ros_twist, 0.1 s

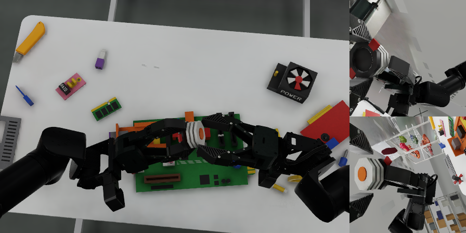R 382 5 250, 10 99 9, -93 6 36, 67. L 382 35 243, 34 -90 28, -35 -39 -85, 60. Camera 128 38 1158, 31 3 -95, 10 -99 0

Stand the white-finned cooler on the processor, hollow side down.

right_twist: {linear: {x: -0.001, y: 0.013, z: 0.003}, angular: {x: 0.00, y: 0.00, z: 0.00}}
right_gripper: {position: 0.068}
left_twist: {linear: {x: 0.000, y: 0.000, z: 0.000}, angular: {x: 0.00, y: 0.00, z: 0.00}}
left_gripper: {position: 0.048}
